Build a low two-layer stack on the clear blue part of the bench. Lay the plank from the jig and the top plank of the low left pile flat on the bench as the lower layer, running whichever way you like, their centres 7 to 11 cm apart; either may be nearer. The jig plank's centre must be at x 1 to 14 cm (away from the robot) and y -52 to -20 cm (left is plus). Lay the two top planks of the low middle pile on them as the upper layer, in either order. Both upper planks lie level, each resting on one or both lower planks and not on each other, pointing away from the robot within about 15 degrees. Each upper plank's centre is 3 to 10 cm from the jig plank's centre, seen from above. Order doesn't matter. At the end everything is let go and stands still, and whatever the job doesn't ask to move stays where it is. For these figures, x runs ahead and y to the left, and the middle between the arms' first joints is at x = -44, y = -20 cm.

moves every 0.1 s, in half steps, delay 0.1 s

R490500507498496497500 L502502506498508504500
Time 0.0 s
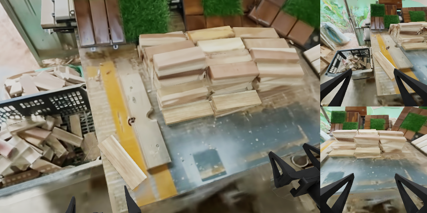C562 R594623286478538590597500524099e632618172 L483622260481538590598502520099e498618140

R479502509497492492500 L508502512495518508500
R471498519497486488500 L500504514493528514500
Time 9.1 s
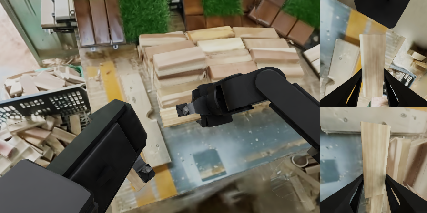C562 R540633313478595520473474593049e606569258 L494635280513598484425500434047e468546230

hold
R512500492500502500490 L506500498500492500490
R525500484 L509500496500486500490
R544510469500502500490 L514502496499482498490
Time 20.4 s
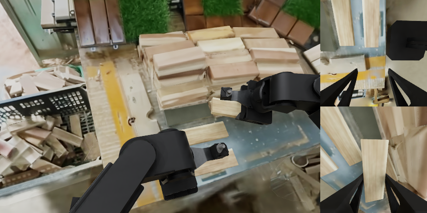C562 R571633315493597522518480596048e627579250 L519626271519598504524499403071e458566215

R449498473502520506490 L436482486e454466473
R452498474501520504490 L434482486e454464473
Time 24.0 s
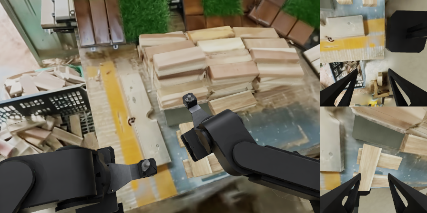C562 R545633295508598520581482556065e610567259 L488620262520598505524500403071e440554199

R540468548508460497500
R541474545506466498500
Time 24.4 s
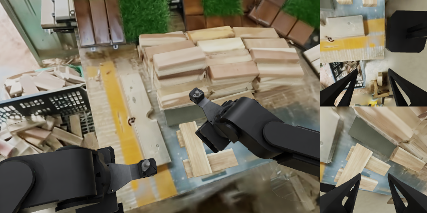C562 R552630301501597524562480576065e620561261 L488620262520598505524500403071e440554199

R542478542502466499500
R543478548503468498500e532448513
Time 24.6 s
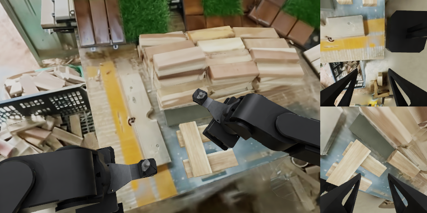C562 R554629303498597523552481583065e623558261 L488620262520598505524500403071e440554199

R545480552504468499500
R553482552505468497500
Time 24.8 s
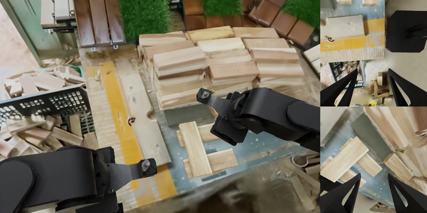C562 R557628307493597523536481591065e626554262 L488620262520598505524500403071e440554199

R557482554505472497500
R554482553505472497500
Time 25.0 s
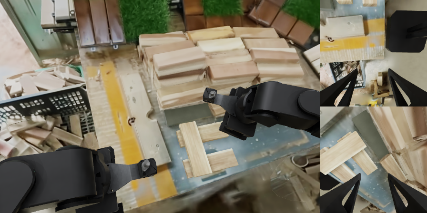C562 R560628309490597522527482594065e628551263 L488620262520598505524500403071e440554199

R551480557507470496500
R553480559505470497500
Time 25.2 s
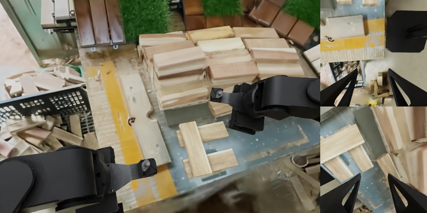C562 R563627312487597521513481597065e629548263 L488620262520598505524500403071e440554199

R555480559505470497500
R559480562507472496500
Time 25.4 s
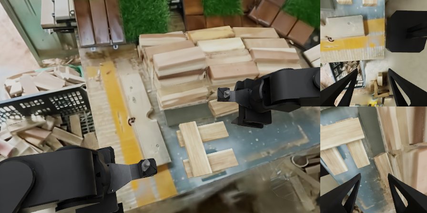C562 R567626315484597518499481598065e628545264 L488620262520598505524500403071e440554199

R551480557507474496500
R534482545507488496500
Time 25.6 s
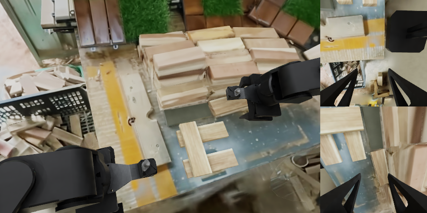C562 R573626319483597517488480597065e628542265 L488620262520598505524500403071e440554199

R525488539506494498500
R513494527503490501500
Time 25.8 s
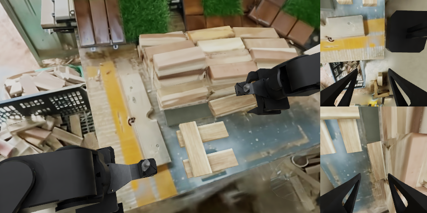C562 R577626321482597517484480597065e627541265 L488620262520598505524500403071e440554199

R517498530503492498500
R507490529506494498500
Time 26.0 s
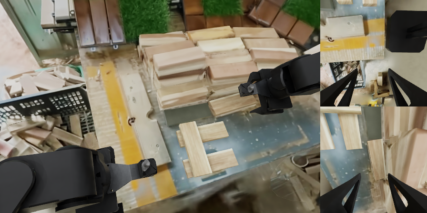C562 R579627323482597516482480596065e626540265 L488620262520598505524500403071e440554199

R497492521
R494496516
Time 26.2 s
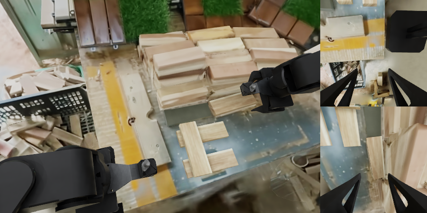C562 R579627324482597517481480596065e625540265 L488620262520598505524500403071e440554199

R490502511
R491506508
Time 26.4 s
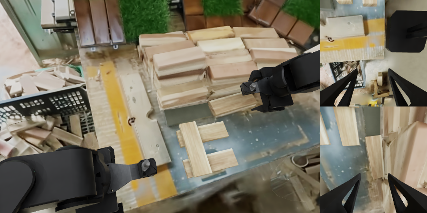C562 R579628324482597517481479596065e625540265 L488620262520598505524500403071e440554199

R491508508
R494504509
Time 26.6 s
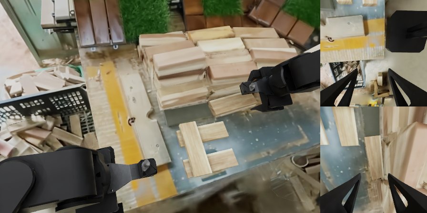C562 R579628325482597518481479596065e624540265 L488620262520598505524500403071e440554199

R493502504
R495502503
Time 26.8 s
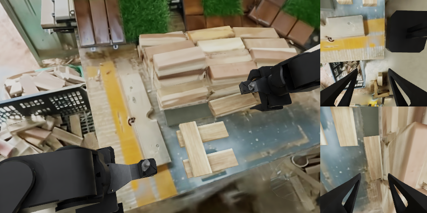C562 R579628325482597518481479596065e623540265 L488620262520598505524500403071e440554199

R492502503
R492502503
R493502504
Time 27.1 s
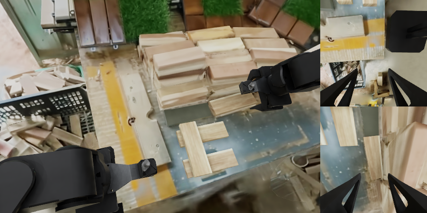C562 R579628325482597518481478596065e623540265 L488620262520598505524500403071e440554199

R494500502
hold
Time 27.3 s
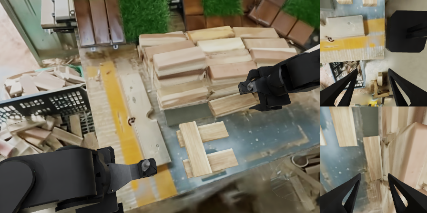C562 R578628325482597518481478596065e623540266 L488620262520598505524500403071e440554199

hold
hold
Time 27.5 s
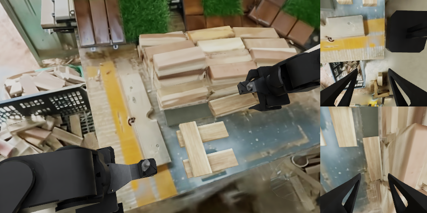C562 R578629326482596519479478595065e622541266 L488620262520598505524500403071e440554199

R484520498502488499500
R472542497503478501500
R468558499500482500500
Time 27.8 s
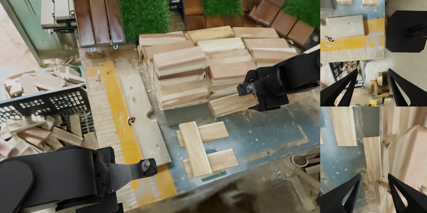C562 R574632326479596518471476593065e616542266 L488620262520598505524500403071e440554199

R479568501499488498500
R502556506
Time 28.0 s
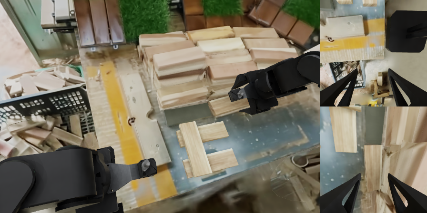C562 R571637326477596517467476591065e610544266 L488620262520598505524500403071e440554199

R515538509501504494500
R518520510
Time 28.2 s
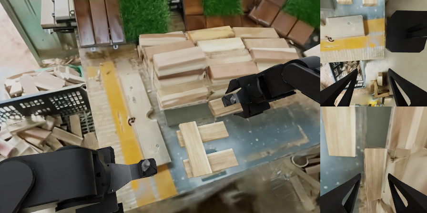C562 R571641326479596517467476591065e606547265 L488620262520598505524500403071e440554199

R512514504
R503512498
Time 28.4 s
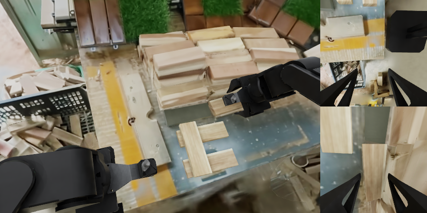C562 R573641327479596518468476592065e604548265 L488620262520598505524500403071e440554199

R501512494
R502510496
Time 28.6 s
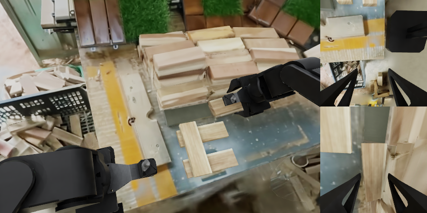C562 R572642327479596518468476592065e604548265 L488620262520598505524500403071e440554199

R504508495
R504508495
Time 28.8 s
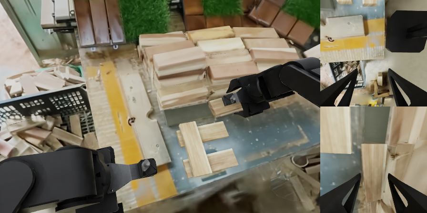C562 R573642327480596518468476592065e604548265 L488620262520598505524500403071e440554199

R501506494
R501504497498500501469
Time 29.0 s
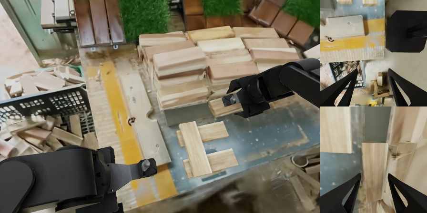C562 R573642327480596518468476592059e604549265 L488620262520598505524500403071e440554199

R499500498498500501469
R503500501500500500481
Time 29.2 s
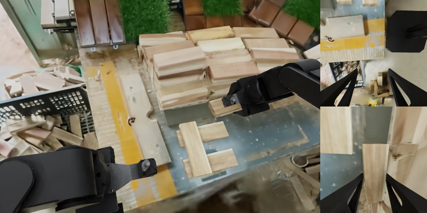C562 R573643327479596518468476592049e604549265 L488620262520598505524500403071e440554199

R501500502500500500487
R502500499500500500487
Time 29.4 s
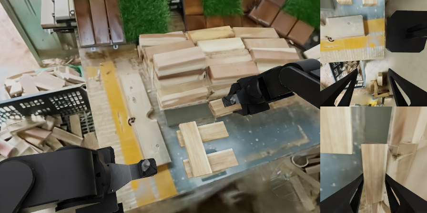C562 R573642327479596518468476592048e604549265 L488620262520598505524500403071e440554199

R503500501500500500487
R501492497
R501482497
R495468489
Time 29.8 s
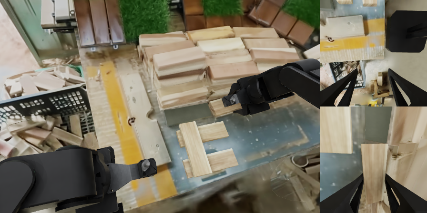C562 R573642326481597518467476591048e605548265 L488620262520598505524500403071e440554199

R496458483
R500452486
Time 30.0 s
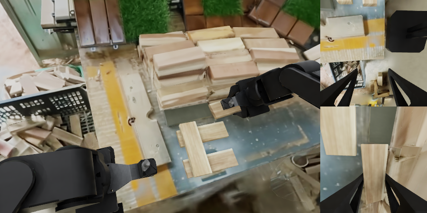C562 R573642323482597516467479592048e609547265 L488620262520598505524500403071e440554199

R492444491502498506490
R486454497502498506490
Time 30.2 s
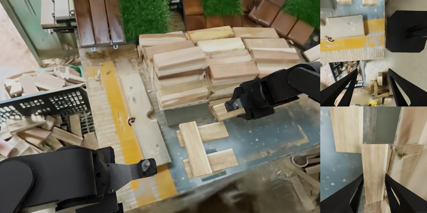C562 R574639322483597516467479592048e614545265 L488620262520598505524500403071e440554199

R485468503503498508490e522490500
R493478507502500506490e514494500
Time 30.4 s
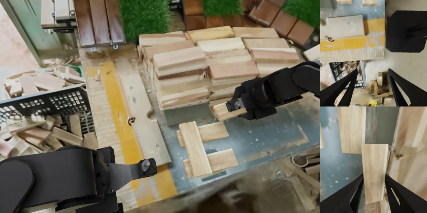C562 R572636321480597516466478591048e616544266 L488620262520598505524500403071e440554199

R500484507
R507488507
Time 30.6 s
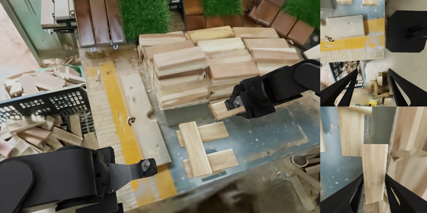C562 R571636321480597516466478591048e616544266 L488620262520598505524500403071e440554199

R507488510
R507492507
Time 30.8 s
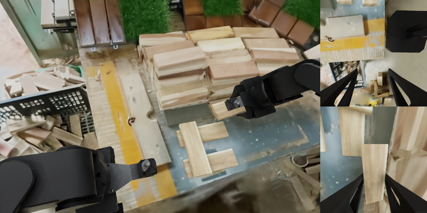C562 R572636321480597516466478592048e617544265 L488620262520598505524500403071e440554199

R502492506
R499492506
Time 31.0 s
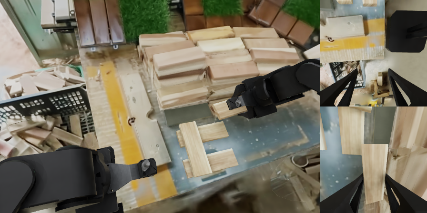C562 R572636321479597516467477592048e617544265 L488620262520598505524500403071e440554199

R498492504
R499492503
R499494503
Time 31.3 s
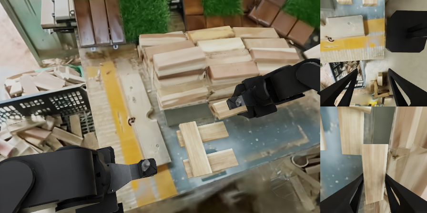C562 R572635322479596516467477592048e617544266 L488620262520598505524500403071e440554199

hold
hold
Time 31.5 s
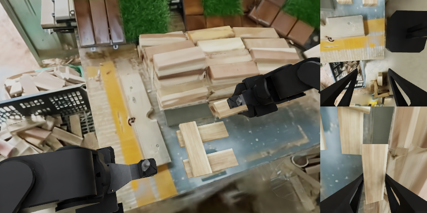C562 R572635322479596517467477592048e617544266 L488620262520598505524500403071e440554199

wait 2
R495500492502508499490
R492500484502516499490
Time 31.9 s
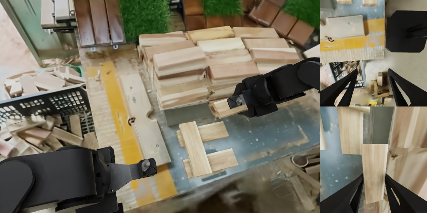C562 R573634323483596520470475592048e619544265 L488620262520598505524500403071e440554199

R479504468495526508490
R480514463494534506490
